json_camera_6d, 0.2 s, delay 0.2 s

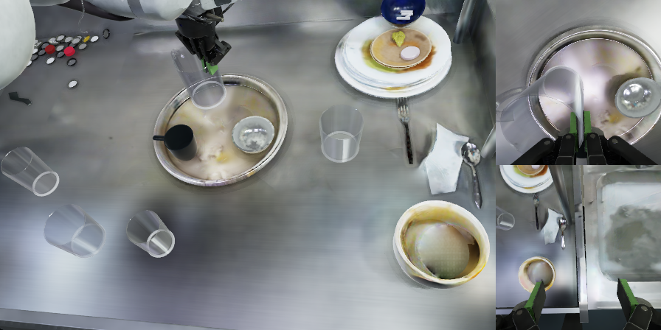R 448 -93 374, 20 12 97, 98 0 -20, 87. L -82 -217 871, 13 47 87, 80 46 -37, 9. Camera 721, -17 -59 -79
{"right": {"position": [0.448, -0.093, 0.374], "rotation": [0.023, -0.993, 0.115, 0.979, -0.001, -0.204], "gripper": 0.087}, "left": {"position": [-0.082, -0.217, 0.871], "rotation": [0.579, -0.751, 0.318, 0.804, 0.463, -0.372], "gripper": 0.009}}

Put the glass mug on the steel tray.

{"right": {"position": [0.448, -0.093, 0.374], "rotation": [0.023, -0.993, 0.115, 0.979, -0.001, -0.204], "gripper": 0.087}, "left": {"position": [-0.076, -0.206, 0.898], "rotation": [0.578, -0.750, 0.321, 0.806, 0.463, -0.370], "gripper": 0.000}}
